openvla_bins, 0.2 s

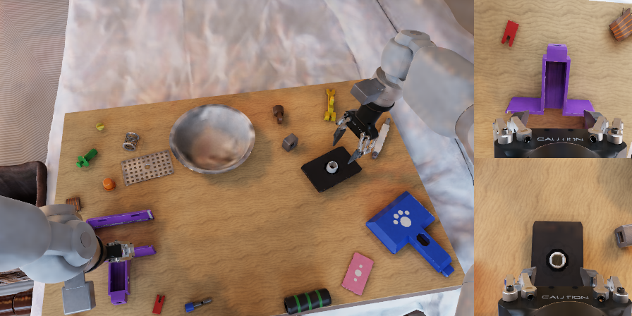R 268 -14 958, -22 62 75, -49 -74 47, 61. L -272 216 814, -7 30 95, -98 18 -12, 76. Camera 977, 0 -53 -85

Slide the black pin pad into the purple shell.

128 128 128 128 128 128 154 130 131 130 128 132 135 192
